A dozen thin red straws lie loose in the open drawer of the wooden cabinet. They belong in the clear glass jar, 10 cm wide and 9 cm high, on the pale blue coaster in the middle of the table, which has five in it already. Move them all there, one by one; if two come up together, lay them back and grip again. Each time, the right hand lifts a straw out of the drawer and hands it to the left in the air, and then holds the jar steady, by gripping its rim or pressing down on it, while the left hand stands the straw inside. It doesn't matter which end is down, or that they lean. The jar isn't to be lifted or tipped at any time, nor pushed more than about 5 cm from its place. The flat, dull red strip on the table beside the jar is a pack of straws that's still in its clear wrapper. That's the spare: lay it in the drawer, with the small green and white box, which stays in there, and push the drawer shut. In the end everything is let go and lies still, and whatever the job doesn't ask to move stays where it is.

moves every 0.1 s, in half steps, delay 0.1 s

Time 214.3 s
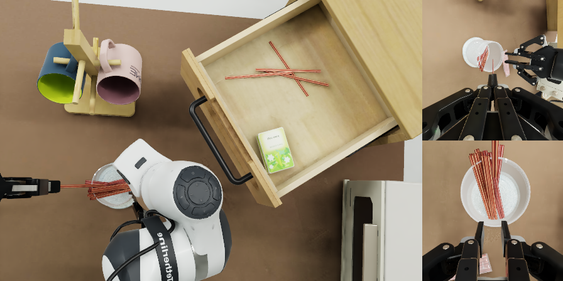C583 R477725246466594500499500600023e545619145 L445700247561579501579439500002e367614138

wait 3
R500510496
R504520494
R505530492 L508516497
R506534494 L518532497
R502526498 L532556497
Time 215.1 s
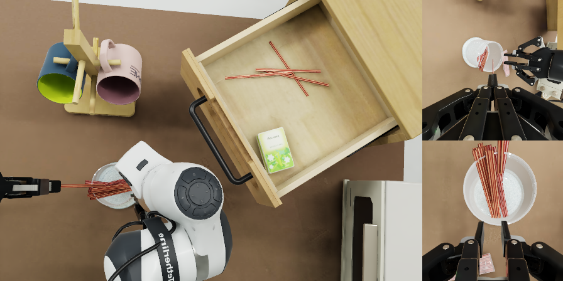C583 R479728245467594499499501600023e546619145 L446701246561579500579439500002e368614140

R498516502 L542576501
R496514502 L539570505
R496514502 L543574505
R496514502 L546576504
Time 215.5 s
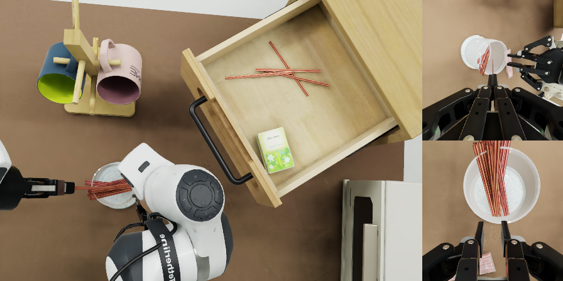C583 R479728245467594499499501600023e546619145 L450710246561580498580439500002e369616144

R496514500 L537556505504496498497
R494514500 L532548503504496498497
R494514498 L526542504504496498497
R496514498 L520526504504496496514
